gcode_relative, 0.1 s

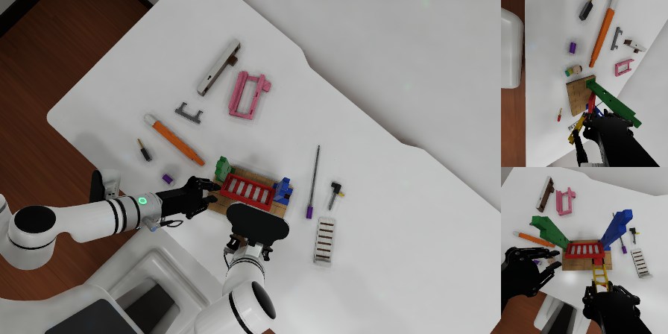R 272 -60 119, 15 9 -99, 40 -92 -3, 36. L 289 67 141, 61 -35 -71, 79 34 50, 25. Camera 319 -14 843, 9 9 -99, 68 -73 0

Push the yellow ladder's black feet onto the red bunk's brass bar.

T1 G91 G1 X1.4 Y1.0 Z-6.4 A-1.1 B2.9 C0.3 S32.6
T2 G91 G1 X0.0 Y0.0 Z0.0 A0.0 B0.0 C0.0 S25.5
